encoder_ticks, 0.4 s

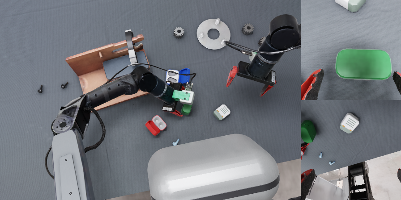R joints 41 126 -64 20 -88 92, 338 -256 204, -32 19 -93, -49 -87 -1, 98. L joints -16 171 -98 -9 55 58, 368 -85 34, -32 -58 -75, -88 48 0, 81. Camera 165 84 1024, 24 -5 -97, -21 -98 0
2512,3483,1320,2280,1044,3097,98,1870,3988,932,1950,2674,2705,81

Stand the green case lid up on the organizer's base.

2512,3483,1320,2280,1044,3097,99,1889,4005,910,1956,2672,2720,80
